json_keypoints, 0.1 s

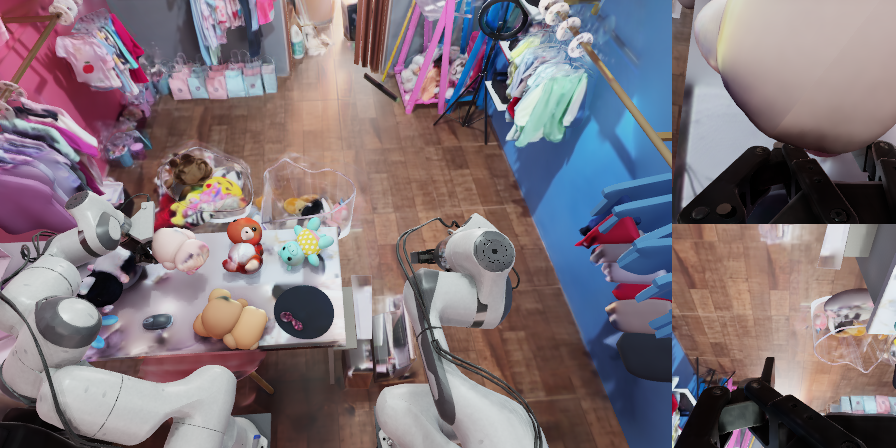R 345 -311 412, 48 0 -88, -1 100 0, 88. L 570 537 122, 4 -24 -97, -99 -15 0, 41. Camera -136 -31 1270, 57 -3 -82, -6 -100 0
{"right": {"points": [287.4, -311.2, 516.8, 345.7, -364.8, 411.8, 344.7, -257.2, 411.4]}, "left": {"points": [565.0, 565.7, 238.9, 540.1, 532.7, 122.3, 600.0, 542.0, 122.6]}}

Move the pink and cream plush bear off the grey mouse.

{"left": {"points": [592.0, 564.1, 198.0, 588.8, 534.0, 81.4, 609.0, 537.7, 81.7]}}
